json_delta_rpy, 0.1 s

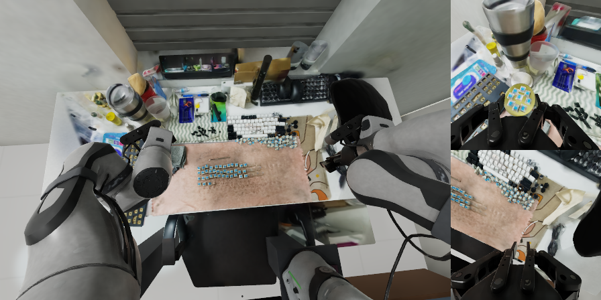R 375 -456 151, -1 0 -100, 46 -89 -1, 27. L 515 167 72, 52 26 -81, 45 -89 0, 71. Camera 320 -65 714, 21 -5 -98, -7 -100 4

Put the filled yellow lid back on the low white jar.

{"left": {"position": {"x": 8.6, "y": 4.3, "z": -3.7}, "grip": 0.35}}
